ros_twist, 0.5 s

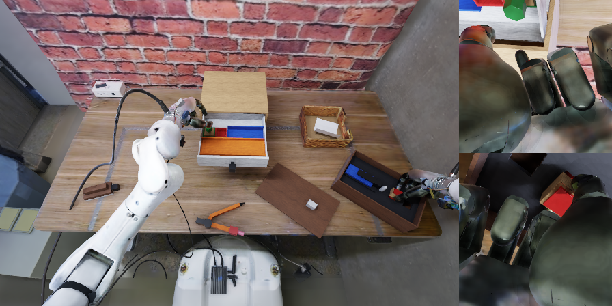R 452 -607 64, 2 41 -91, -76 59 25, 31, tips 41 -140 240, 42 -183 241, 32 -140 150, 53 -143 143, 67 -149 120. L 636 81 254, 31 -56 -77, 87 48 0, 33, tips -8 144 239, -7 188 237, 4 149 142, 22 154 133, 41 162 118. Camera 148 3 833, 52 0 -85, 1 -100 0

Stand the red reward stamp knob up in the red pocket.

right_twist: {linear: {x: -0.009, y: 0.005, z: 0.022}, angular: {x: -0.17, y: -0.22, z: 0.01}}
right_gripper: {position: 0.000}
right_thumb: {thumb_x: 0.000, thumb_y: 0.000, thumb_z: 0.000}
right_index: {index_x: 0.000, index_y: 0.000, index_z: 0.000}
right_middle: {middle_x: 0.000, middle_y: 0.000, middle_z: 0.000}
right_ring: {ring_x: 0.000, ring_y: 0.000, ring_z: 0.000}
right_little: {little_x: 0.000, little_y: 0.000, little_z: 0.000}
left_twist: {linear: {x: 0.000, y: -0.001, z: 0.000}, angular: {x: 0.00, y: 0.00, z: 0.00}}
left_gripper: {position: 0.036}
left_thumb: {thumb_x: 0.000, thumb_y: 0.000, thumb_z: 0.000}
left_index: {index_x: 0.000, index_y: 0.000, index_z: 0.000}
left_middle: {middle_x: 0.000, middle_y: 0.000, middle_z: 0.000}
left_ring: {ring_x: 0.000, ring_y: 0.000, ring_z: 0.000}
left_little: {little_x: 0.000, little_y: 0.000, little_z: 0.000}
